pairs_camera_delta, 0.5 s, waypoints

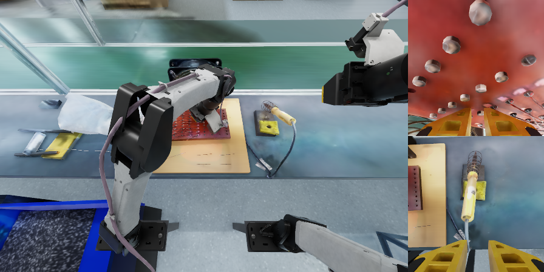R 286 -88 319, 2 -2 100, 100 2 -2, 17. L -23 -84 609, -31 21 93, -70 61 -37, 9. Camera 550, -1 -50 -87

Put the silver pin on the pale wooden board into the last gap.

R: position x=+0 y=+0 z=+0 grip=+1 | L: position x=-49 y=-26 z=-50 rotation rx=+9.1 ry=-2.1 rz=-33.9 grip=+9
